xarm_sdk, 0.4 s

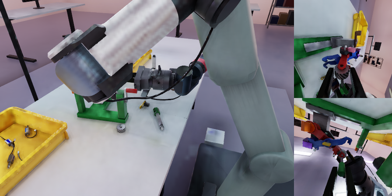R 297 9 155, 98 20 0, -19 94 -26, 16. L 376 30 158, 18 -74 -65, 9 -64 76, 36. Camera -87 676 538, 33 -77 -54, -92 -39 -1
right.set_servo_cartesian([297.4, 8.7, 155.0, -90.3, 74.6, -78.8])
right.set_gripper_position(294)
left.set_servo_cartesian([376.1, 29.5, 157.9, 130.3, -2.7, 11.5])
left.set_gripper_position(666)

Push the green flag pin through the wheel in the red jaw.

right.set_servo_cartesian([305.3, 11.4, 154.7, -88.9, 74.8, -77.9])
right.set_gripper_position(0)
left.set_servo_cartesian([376.1, 28.9, 157.8, 130.4, -3.3, 12.9])
left.set_gripper_position(0)
